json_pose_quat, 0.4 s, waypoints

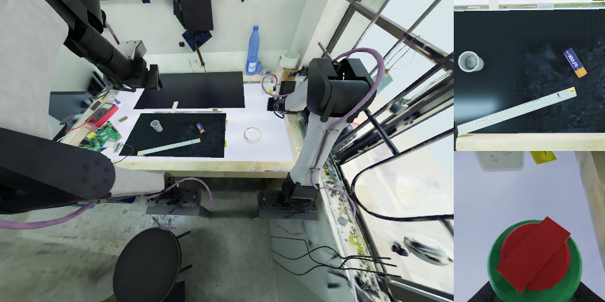R 522 -242 38, 80 -3 -60, -4 -100 0, 31. L 279 265 301, 47 -1 -88, -1 -100 0, 90. Camera -88 -11 546, 50 4 -87, 4 -100 -3
{"right": {"position": [0.522, -0.242, 0.038], "rotation": [0.009, 0.893, -0.017, 0.450], "gripper": 0.031}, "left": {"position": [0.279, 0.265, 0.301], "rotation": [0.003, 0.971, -0.006, 0.240], "gripper": 0.090}}

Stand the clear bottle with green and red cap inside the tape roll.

{"right": {"position": [0.379, -0.149, 0.074], "rotation": [0.085, 0.876, -0.161, 0.448], "gripper": 0.028}}
